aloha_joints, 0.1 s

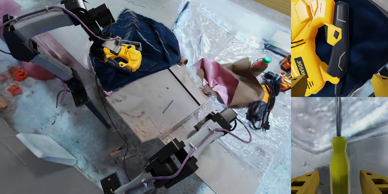R joints 7 139 118 -59 0 2, 505 -247 27, 16 2 -99, 9 -100 -1, 44. L joints -4 74 77 -79 2 48, 244 290 221, 24 -4 -97, -77 -62 -17, 72. Camera 164 -263 776, 21 40 -89, 89 -46 0
[-0.063, 1.285, 1.347, -1.383, 0.029, 0.845, 0.77, 0.120, 2.433, 2.059, -1.032, -0.003, 0.037, 0.47]

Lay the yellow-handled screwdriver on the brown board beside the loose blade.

[-0.063, 1.285, 1.347, -1.383, 0.029, 0.845, 0.78, 0.121, 2.467, 2.056, -1.013, -0.004, 0.030, 0.48]
